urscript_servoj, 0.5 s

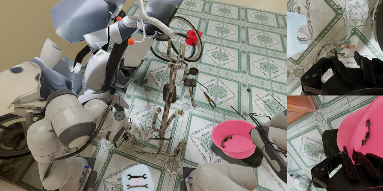R joints 2 -47 -51 -158 -52 117 25, 217 -687 499, -5 -16 -99, 61 78 -16, 15. L joints -56 20 5 -156 -31 175 39, 266 132 259, 0 0 -100, 88 48 0, 48. Camera -92 -25 1395, 54 3 -84, 9 -100 2
servoj([0.0344, -0.8167, -0.8944, -2.7619, -0.9079, 2.0499, 0.4328]) # right
rq_move(211) # right
servoj([-0.9813, 0.3480, 0.0818, -2.7223, -0.5368, 3.0591, 0.6771]) # left
rq_move(114) # left

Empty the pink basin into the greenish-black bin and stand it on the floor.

servoj([0.0276, -0.4839, -0.7536, -2.5906, -0.9904, 1.9285, 0.7070]) # right
rq_move(255) # right
rq_move(115) # left
